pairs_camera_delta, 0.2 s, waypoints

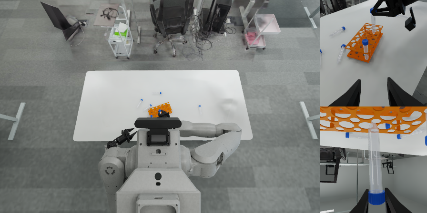R 0 42 1199, -34 -56 75, -91 38 -13, 21. L -207 195 1132, 71 -44 55, 65 72 -26, 34. Camera 1321, 0 -34 -94

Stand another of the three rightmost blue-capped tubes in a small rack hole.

R: position x=-1 y=+2 z=+6 rotation rx=-0.2 ry=-0.2 rz=-0.1 grip=-10 | L: position x=+0 y=+0 z=+0 rotation rx=-0.1 ry=+0.1 rz=+0.0 grip=+1
